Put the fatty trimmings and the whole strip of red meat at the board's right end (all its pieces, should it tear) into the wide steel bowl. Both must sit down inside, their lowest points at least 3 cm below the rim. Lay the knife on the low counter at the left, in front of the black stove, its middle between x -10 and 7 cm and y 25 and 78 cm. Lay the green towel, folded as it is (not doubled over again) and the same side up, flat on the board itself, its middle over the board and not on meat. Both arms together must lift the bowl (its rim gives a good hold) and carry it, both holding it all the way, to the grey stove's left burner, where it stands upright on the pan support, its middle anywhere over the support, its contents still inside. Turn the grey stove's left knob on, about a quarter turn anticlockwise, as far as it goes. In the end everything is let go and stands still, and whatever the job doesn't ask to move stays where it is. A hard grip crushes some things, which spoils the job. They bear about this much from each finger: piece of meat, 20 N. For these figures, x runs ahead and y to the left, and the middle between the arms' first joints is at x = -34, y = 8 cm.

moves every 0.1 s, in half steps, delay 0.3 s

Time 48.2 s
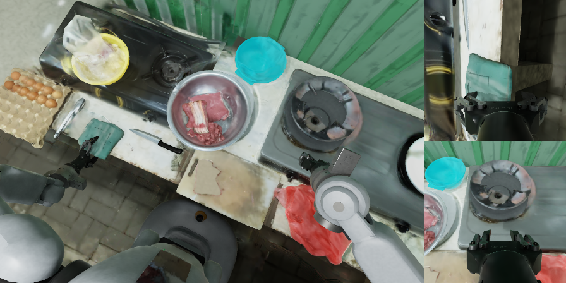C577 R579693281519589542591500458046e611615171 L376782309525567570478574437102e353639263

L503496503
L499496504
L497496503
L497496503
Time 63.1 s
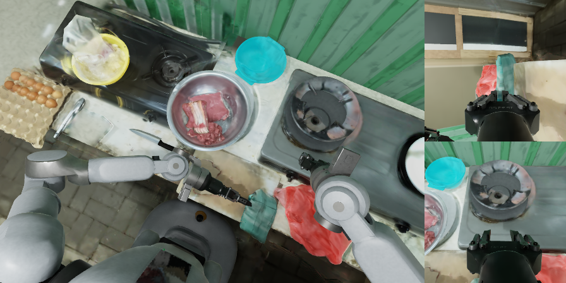C577 R579693281519589542591500458046e611615171 L537725244587527458476596513011e384676264

L456532544502496510500
L456532544502496510500
L473520530
L481514523500498503500
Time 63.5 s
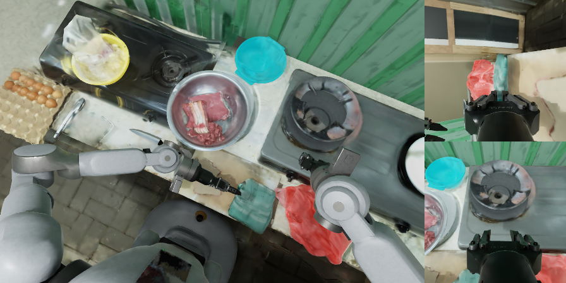C577 R579693281519589542591500458046e611615171 L529732253586533462470594514011e379671267

L479514522500498503500e492478516
L477516525502498504500e492476519
L479516519502498504500
L484512513
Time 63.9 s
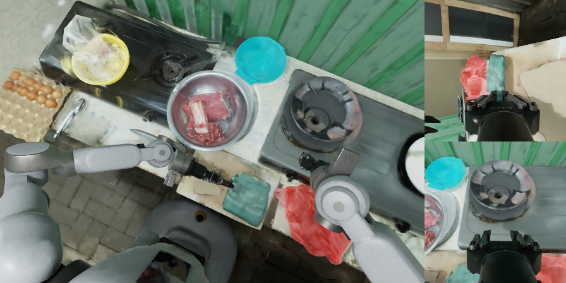C577 R579693281519589542591500458046e611615171 L523736259586537464466593514011e377669268

L486510511500498503500
L484512510
L484512510501498506500e497484513
L486514511e499484514
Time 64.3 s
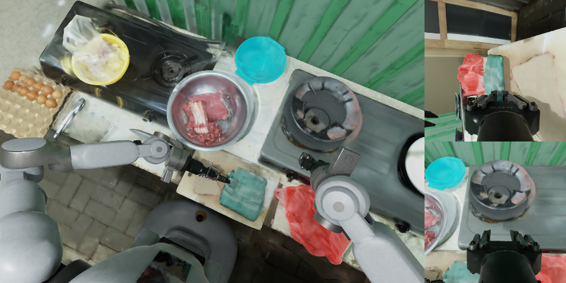C577 R579693281519589542591500458046e611615171 L521738263586538465465593514011e376665270

L484516510
L488514506
L489514504
L490512502
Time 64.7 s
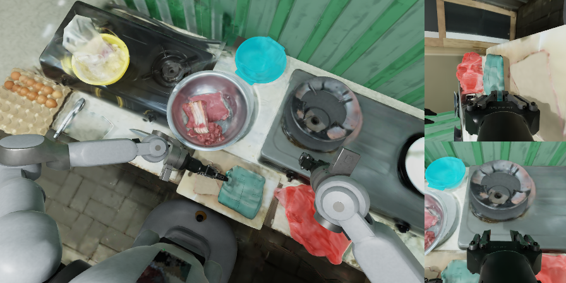C577 R579693281519589542591500458046e611615171 L519738264586539466464592514011e376664272

L490512502
L490512502
L490512502
L492510501
L493508499
